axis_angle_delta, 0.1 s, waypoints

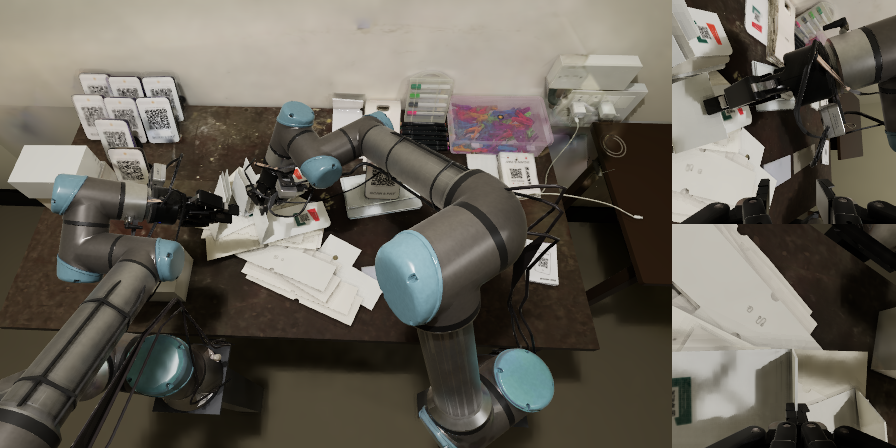R 411 215 121, -26 36 -90, -27 86 42, 3. L 313 251 272, 18 -82 -54, 1 -55 84, 41. Camera -107 -8 1055, 46 3 -89, 4 -100 -1

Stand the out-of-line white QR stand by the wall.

right position: 0.9 -1.9 2.6; rotation: 0.03 0.27 -0.96 13.8; gripper: 0.0
left position: -0.1 0.0 -0.1; rotation: 0.53 0.74 0.41 0.2; gripper: 4.1
